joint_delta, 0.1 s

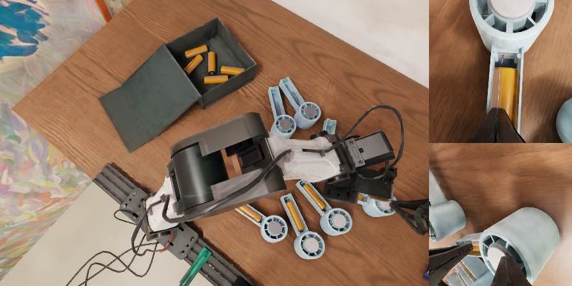R joints -3 110 71 -45 -42 9, 365 -167 69, 12 64 -76, -14 -74 -65, 0. L joints -38 113 71 -19 17 28, 339 -66 47, 20 -51 -84, -94 -35 -1, 0. Camera 57 118 704, 26 21 -94, 61 -79 -1

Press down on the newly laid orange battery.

R500529484499525503500 L502525482488480504500
